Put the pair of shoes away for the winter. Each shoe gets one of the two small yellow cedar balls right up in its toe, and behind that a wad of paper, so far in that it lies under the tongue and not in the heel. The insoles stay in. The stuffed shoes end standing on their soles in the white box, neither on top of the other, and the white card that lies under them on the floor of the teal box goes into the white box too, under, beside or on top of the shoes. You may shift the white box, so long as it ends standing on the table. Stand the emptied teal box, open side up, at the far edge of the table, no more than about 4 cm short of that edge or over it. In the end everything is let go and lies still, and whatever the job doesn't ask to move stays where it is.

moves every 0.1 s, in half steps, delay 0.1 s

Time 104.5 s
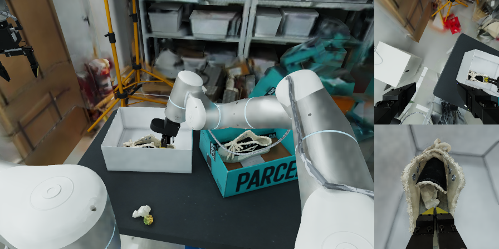C540 R471701447466594498495500600000e573588370 L355607442503600501596497527084e364581329

R464502496
R467502497499500504500
R465502498
R467502497499500504500
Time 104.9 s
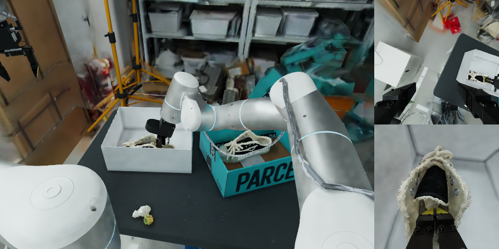C540 R464702447463593498495500600000e570590370 L355607442503600501596497527084e364581329

R464502496
R464502496
R463502498501500504500
R461500498
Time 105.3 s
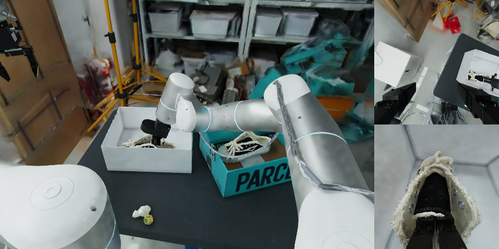C540 R458702447461592498495500600000e566592371 L355607442503600501596497527084e364581329

R464502496499498504500
R466502495
R489498498
R512492499
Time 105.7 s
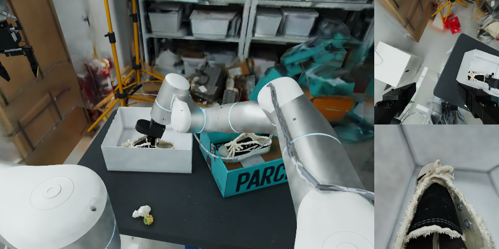C540 R453702446460591497494500600000e564593371 L355607442503600501596497527084e364581329

R521482502
R519476502
R514474499
R510470498
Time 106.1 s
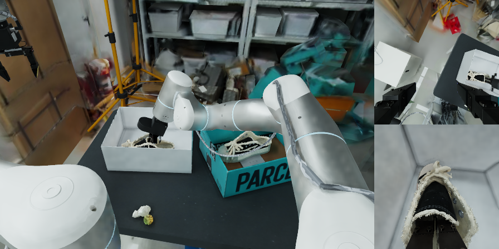C540 R457698446460592497494500600000e567591371 L355607442503600501596497527084e364581329

R510470500500500498500
R511470502
R509468502
R510472500
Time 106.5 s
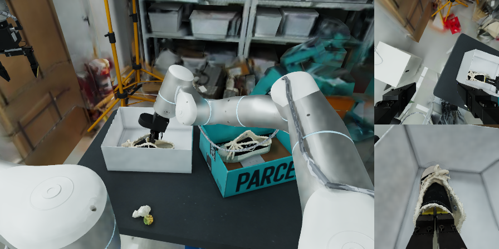C540 R459692446461592497494501600000e571589370 L355607442503600501596497527084e364581329

R510474500
R508472498502500498500
R508470498
R504466499
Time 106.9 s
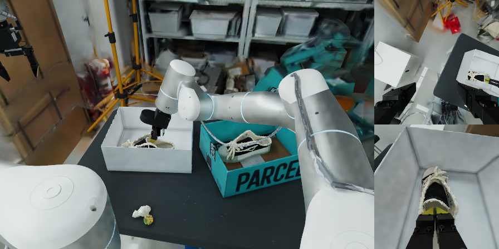C540 R461687446462593498494500600000e574588370 L355607442503600501596497527084e364581329

R509468502
R509472502
R498474500500500498500
R489476498
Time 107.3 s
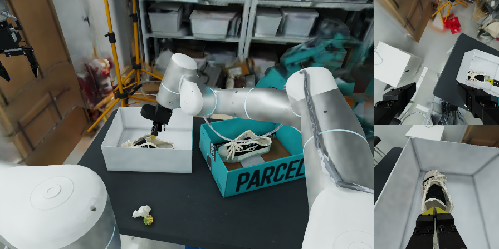C540 R463683447463593498495500600000e576587369 L355607442503600501596497527084e364581329

R473478500500500498500
R467486499
R462490496502500498500
R469500497
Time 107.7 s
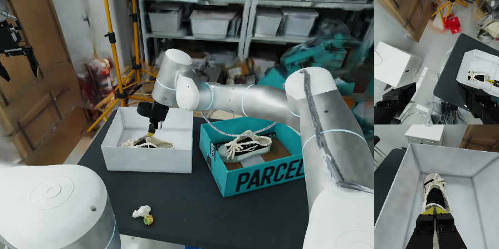C540 R459680446465594498495500600000e574587370 L355607442503600501596497527084e364581329

R471506498500498498500
R488520501
R498528500
R510532500
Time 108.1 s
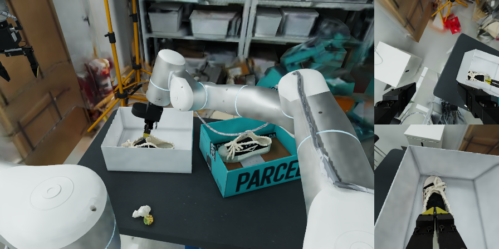C540 R455681447465594498495500600000e571589370 L355607442503600501596497527084e364581329

R514536497
R511532495
R509530494
R507528494
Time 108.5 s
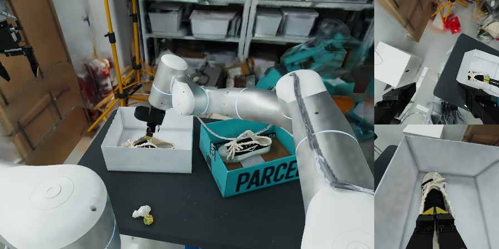C540 R457685447466594498495500600000e571589370 L355607442503600501596497527084e364581329

R505508495
R507490494
R503484497
R504478501500500502540
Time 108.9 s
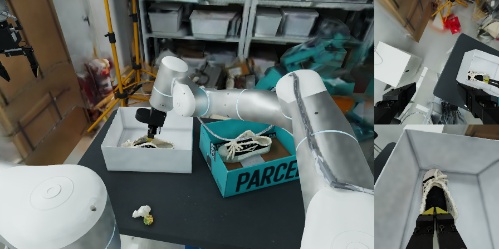C540 R458686446466594498494500600000e571589370 L355607442503600501596497527084e364581329

R506476499500500500540
R506470499500500500540
R502472502500500502535
R502484500500500502522
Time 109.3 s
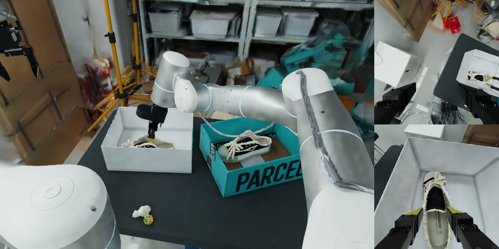C540 R460681447466594498495500600057e574587370 L355607442503600501596497527084e364581329

R502496498500500500509
hold
hold
hold
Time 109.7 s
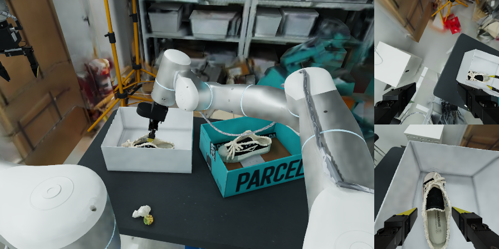C540 R460680447466594498495500600066e576587369 L355607442503600501596497527084e364581329

hold
R499496496500502500500e504498499
R504480489500508502500e520494496
R510460479499516504500e544492488
R520450469497524507500e566494481
R527452455496530509500e583500476
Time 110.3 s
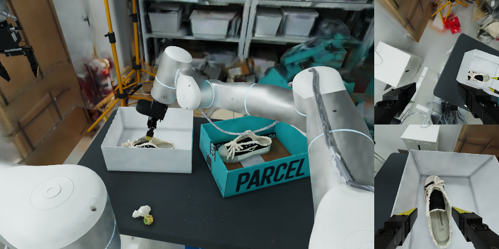C540 R460674444463593501505501600066e580586368 L355607442503600501596497527084e364581329

R529458438494532511500e594512469
R526466423493532514500e597526464
R518474412489530517500e592540461
R510484408487526517500e580550462
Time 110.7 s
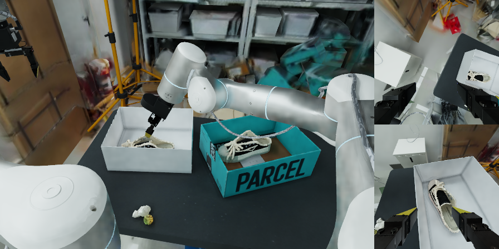C540 R464663432455589508532508594066e598591362 L355607442503600501596497527084e364581329

R503490413489522517500e564552465
R498496427491516514500e547546473
R497502449493508508500e527530482
R501506475e511514494
